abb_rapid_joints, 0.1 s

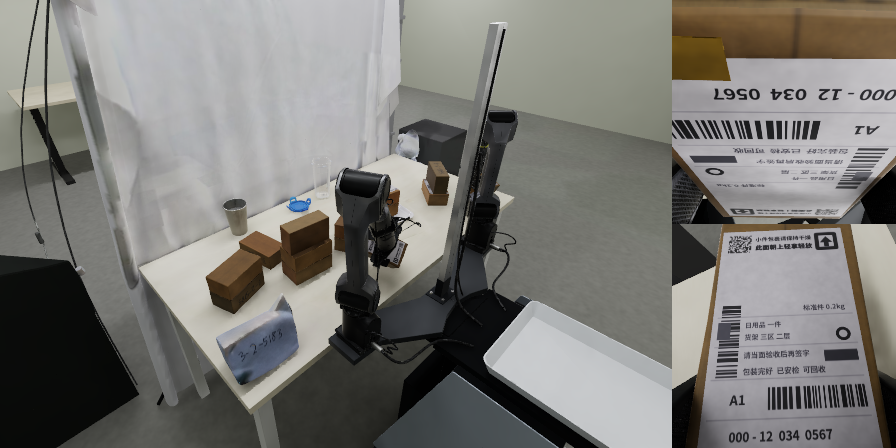R joints -51 92 -31 75 -17 -23, 167 -598 89, 16 -63 -76, -92 18 -34, 83. L joints -66 84 -25 -37 -3 -47, 132 21 106, 27 -53 -80, 24 -77 59, 84. Camera -414 759 815, 60 -57 -56, -69 -73 0
T_ROB_R: MoveAbsJ [-51.2,92.1,-31.0,75.0,-17.2,-22.7], vmax, fine, tool0;
T_ROB_R: g_MoveTo 83.0;
T_ROB_L: MoveAbsJ [-65.6,83.6,-25.2,-37.4,-3.1,-47.3], vmax, fine, tool0;
T_ROB_L: g_MoveTo 83.6;

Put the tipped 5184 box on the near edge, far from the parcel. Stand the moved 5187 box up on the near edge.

T_ROB_R: MoveAbsJ [-44.1,95.7,-28.3,78.4,-32.2,-38.6], vmax, fine, tool0;
T_ROB_R: g_MoveTo 68.6;
T_ROB_L: MoveAbsJ [-60.4,84.7,-30.3,-42.8,7.8,-64.0], vmax, fine, tool0;
T_ROB_L: g_MoveTo 69.1;
